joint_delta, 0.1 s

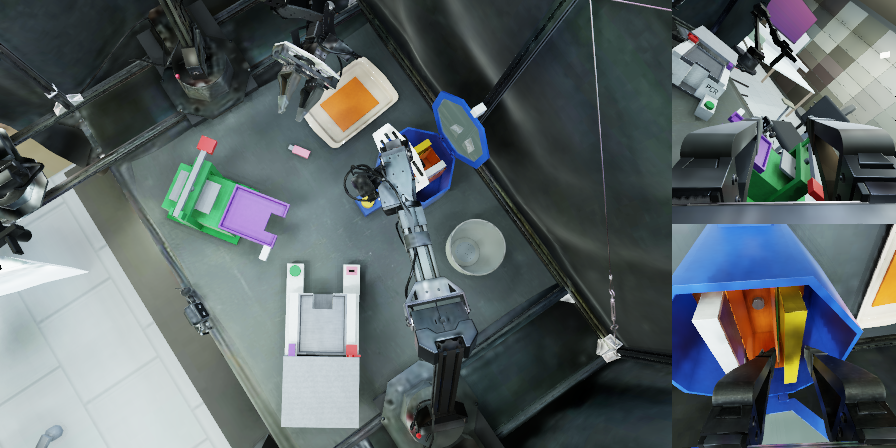R joints -22 32 -21 -17 65 -106, 271 21 116, 34 11 -94, 0 99 11, 27. L joints 64 0 40 -74 105 88, 90 201 255, -75 -66 -1, -48 53 70, 36. Camera -63 -163 1283, 10 12 -99, 83 -56 1

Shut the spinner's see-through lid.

R501496478504525493501 L500500500500500500501
